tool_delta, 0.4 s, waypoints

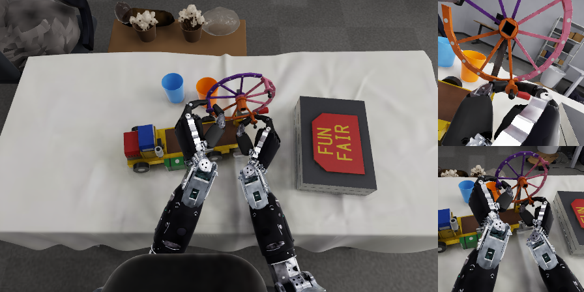R 87 666 387, -17 0 99, 91 -38 16, 9, tips 27 27 141, 16 58 139, 2 26 75, -14 30 76, -32 34 79. L -19 575 371, 40 -9 91, -87 -35 35, 13, tips -16 30 139, -5 67 135, 6 33 70, 22 35 69, 39 39 69. Camera 772, 0 91 42, 100 0 0

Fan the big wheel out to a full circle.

R498496501501499502491t500500500i500499500m500500500 L500500500500500500487t500499500i500500500
